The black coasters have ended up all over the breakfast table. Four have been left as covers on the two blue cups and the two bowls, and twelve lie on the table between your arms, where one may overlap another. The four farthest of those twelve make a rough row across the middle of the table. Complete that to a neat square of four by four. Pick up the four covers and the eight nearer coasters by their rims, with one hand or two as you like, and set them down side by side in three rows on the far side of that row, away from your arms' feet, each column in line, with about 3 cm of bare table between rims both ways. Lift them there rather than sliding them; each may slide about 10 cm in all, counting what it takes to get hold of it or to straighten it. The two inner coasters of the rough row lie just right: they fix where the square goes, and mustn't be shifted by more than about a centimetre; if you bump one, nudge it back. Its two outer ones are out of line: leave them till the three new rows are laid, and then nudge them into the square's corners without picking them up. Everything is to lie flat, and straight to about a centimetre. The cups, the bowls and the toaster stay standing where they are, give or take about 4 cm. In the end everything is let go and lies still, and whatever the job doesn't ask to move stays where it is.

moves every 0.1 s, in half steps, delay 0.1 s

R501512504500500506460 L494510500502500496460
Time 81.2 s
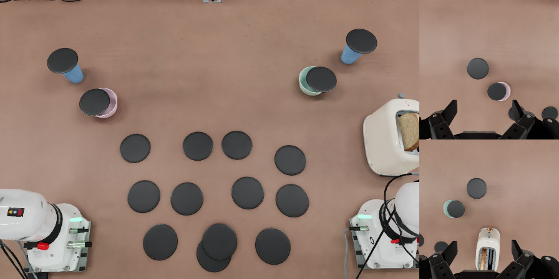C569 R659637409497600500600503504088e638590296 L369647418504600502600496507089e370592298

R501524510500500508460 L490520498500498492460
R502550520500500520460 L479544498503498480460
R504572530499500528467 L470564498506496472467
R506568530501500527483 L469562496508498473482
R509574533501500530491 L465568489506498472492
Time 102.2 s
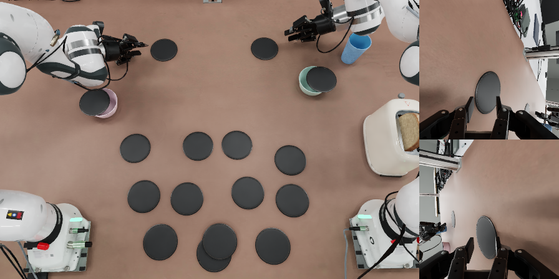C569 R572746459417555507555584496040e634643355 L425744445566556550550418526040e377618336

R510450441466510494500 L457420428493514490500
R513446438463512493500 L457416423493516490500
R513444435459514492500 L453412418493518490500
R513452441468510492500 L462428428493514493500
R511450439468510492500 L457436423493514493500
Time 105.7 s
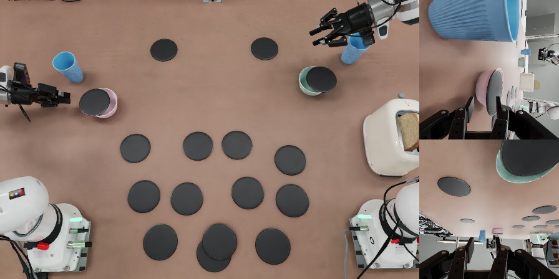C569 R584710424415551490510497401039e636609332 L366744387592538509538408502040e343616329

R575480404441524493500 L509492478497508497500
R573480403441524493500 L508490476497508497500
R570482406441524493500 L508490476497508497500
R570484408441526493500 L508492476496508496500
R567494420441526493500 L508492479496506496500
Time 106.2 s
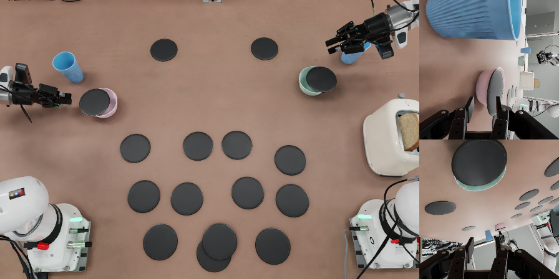C569 R596710415413548488494465407039e640607329 L367744386592538506538408501040e343617329

R564502428442526494500 L503492486
R559516443442524494500 L499494490
R559528455441524496500 L497496494
R557540467439524494500 L499496499
R559552475438524496500 L501498499
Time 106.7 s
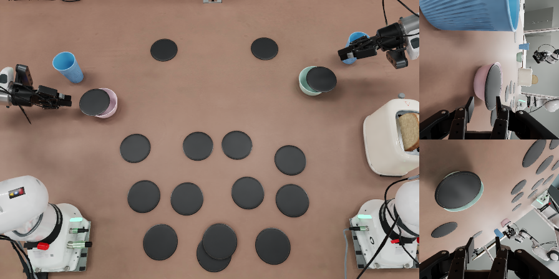C569 R606715411411545490478439424039e643608330 L367743384593537505537407501040e342617329

R557556482439522497500
R558554489438522498500
R558552494439524500500
R558550497439524500500
R557546499439526500500
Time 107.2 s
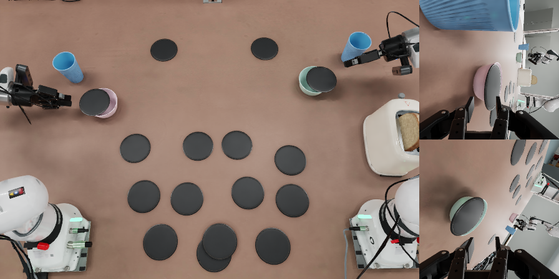C569 R616727411410543490467418453039e647615337 L367743384593536505536407502040e342617328

R554542498442526500500
R540524498456518500500
R527522499460518502500
R518520499463516502500
R511516497466516502500
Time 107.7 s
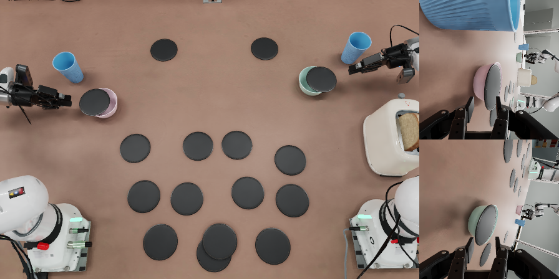C569 R623737412409541490462410478039e650623343 L367743384593536505536407502040e342617328

R506514494469514502500
R502508493474510502500
R499504493477508502500
R496502493480508502500
R496498493482508501500
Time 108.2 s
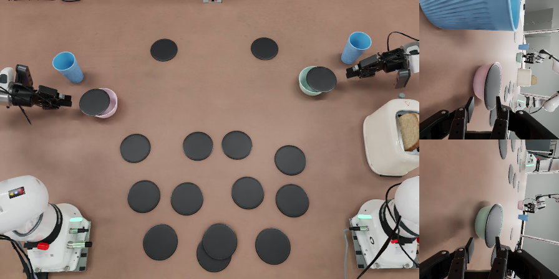C569 R622742412409540491461408490039e651627345 L367743384593536505536407502040e342616328

R492496491484506501500
R489496491484506501500
R487496493486504500500
R490494493487504501500
R494492494489504500500
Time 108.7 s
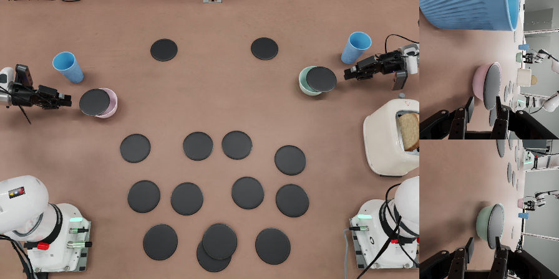C569 R621744412408539491462408493039e651628346 L367742384593536505536407502040e342616328

R497490494489504500500
R500488494490504498500
R500488494490504498500
R500488494490504498500
R500488494492502500500
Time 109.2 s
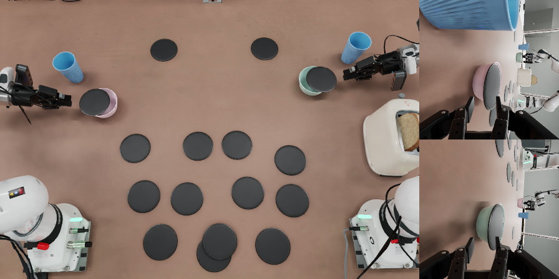C569 R621744412408538491462408496039e650628346 L367743384593537505537407502040e342616328

R500488494
R500488494
R500488494
R502488496
R502490496
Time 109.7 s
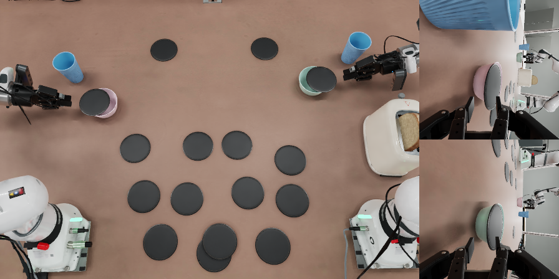C569 R621743412408538491462408498039e650628346 L367743384593537505537407502040e342616328

R502494496
R500498494
R500500494
R499502493
R497502494
R499502496
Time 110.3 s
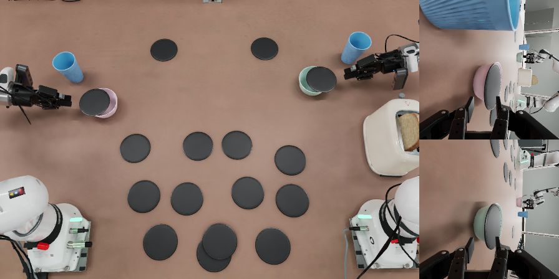C569 R621742412408538491462407498039e650627346 L367743384593537505537407502040e343616328

hold
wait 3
R486506497 L513506502
R472512494 L524512502
R461514493 L537514504
R455516496 L542514507
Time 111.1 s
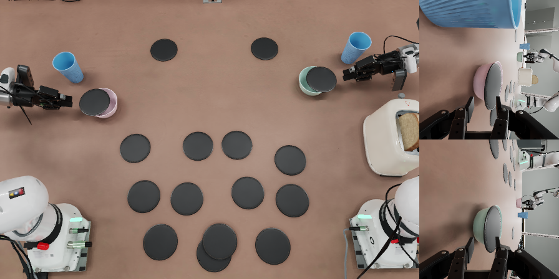C569 R618743410408538489462407499039e649627346 L369744383593537503537407502040e343616329

R453512500 L548510510
R455510505 L546508511
R459506506506504500500 L542504512
R466502508506504500500 L536500512
R474500508506504500500 L527496511
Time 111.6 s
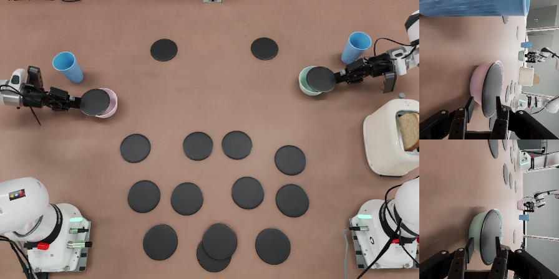C569 R610745409408538488461408499039e646626346 L377746383593538502537407503040e346616330

R483498508506504500500 L518492510504496499500
R490492510504506502500 L512482510506496500500
R494484511504506502500 L508474512506496500500
R495480513504506502460 L507468510504496499460
R495476513504504502460 L507466510504496499460
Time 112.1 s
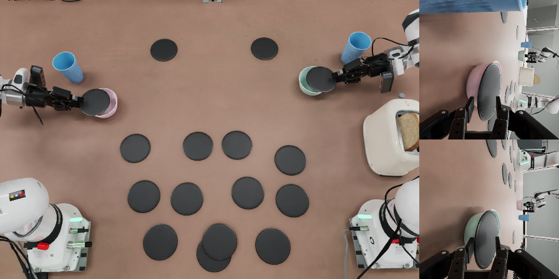C569 R609743408408538488461408499039e645624345 L378744384592538503538407502039e347615329

R497478511504504502461 L508470509501496499461
R496482510503504500476 L507476507501496499476
R497484508501504501492 L507476507500496497491
R497486508500504500495 L506480506
R500472508500504500495 L503466506
